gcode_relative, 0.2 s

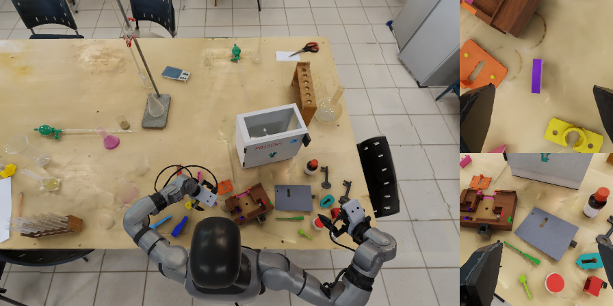R 168 -342 251, 68 42 -61, 51 -86 -2, 80. L 251 73 65, -9 -42 -90, -85 50 -15, 80. Camera -12 -25 1024, 44 1 -90, 0 -100 -1

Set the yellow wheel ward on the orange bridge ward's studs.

T2 G91 G1 X-0.2 Y9.4 Z-3.1 A4.1 B-1.8 C-3.9 S79.8
